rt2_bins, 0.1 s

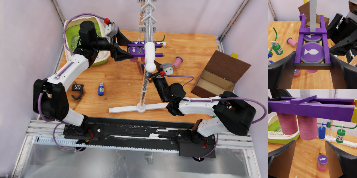R 282 -27 267, 85 44 29, 46 -89 0, 58. L 310 63 332, 5 -100 0, -100 -5 0, 64. Camera -193 27 921, 46 2 -89, 6 -100 1

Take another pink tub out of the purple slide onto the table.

0 128 128 128 128 128 128 90 128 128 128 128 128 128 116
